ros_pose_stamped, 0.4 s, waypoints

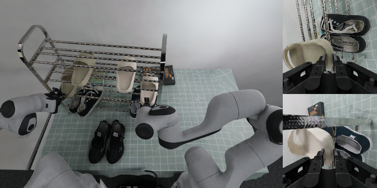R 379 -66 275, 73 -6 -68, -68 6 -73, 17. L 455 432 268, 65 -22 -73, -69 23 -68, 13. Camera -84 -36 1091, 55 0 -83, -2 -100 -1
right_pose: {position: {x: 0.3794, y: -0.0658, z: 0.2748}, orientation: {x: -0.621, y: 0.674, z: -0.295, w: 0.270}}
right_gripper: {position: 0.0173}
left_pose: {position: {x: 0.4546, y: 0.4316, z: 0.2676}, orientation: {x: -0.543, y: 0.756, z: -0.299, w: 0.213}}
left_gripper: {position: 0.0133}

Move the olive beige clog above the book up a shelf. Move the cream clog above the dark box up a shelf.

right_pose: {position: {x: 0.2680, y: -0.0378, z: 0.3408}, orientation: {x: -0.648, y: 0.708, z: -0.216, w: 0.180}}
right_gripper: {position: 0.0000}
left_pose: {position: {x: 0.3356, y: 0.4469, z: 0.3412}, orientation: {x: -0.560, y: 0.803, z: -0.184, w: 0.088}}
left_gripper: {position: 0.0003}
